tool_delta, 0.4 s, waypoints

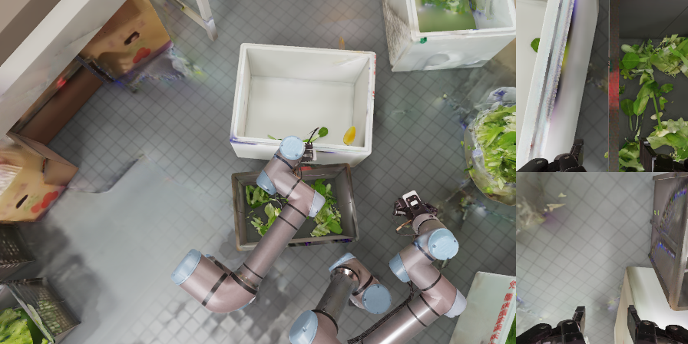R 461 1289 107, 2 88 48, -100 1 3, 48. L 49 1391 260, 0 100 0, 8 0 -100, 61. Camera 1722, -5 98 17, 100 6 0

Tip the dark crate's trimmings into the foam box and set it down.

R500500500500500499500 L500509515501499498499
